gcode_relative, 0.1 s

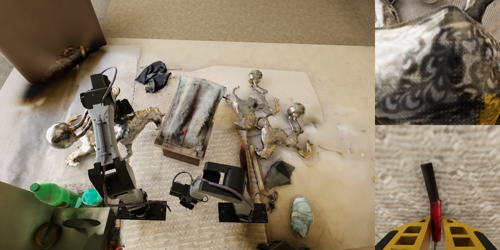R 69 13 13, 7 8 -99, 86 -52 2, 10. L 328 327 362, 33 10 -94, 54 -84 10, 86. Camera -119 41 1095, 49 -1 -87, 2 -100 2

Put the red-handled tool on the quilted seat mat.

T1 G91 G1 X-0.5 Y-0.2 Z0.2 A0.0 B0.0 C0.2 S29.7
T2 G91 G1 X0.1 Y0.3 Z1.0 A0.1 B-0.1 C0.0 S44.9
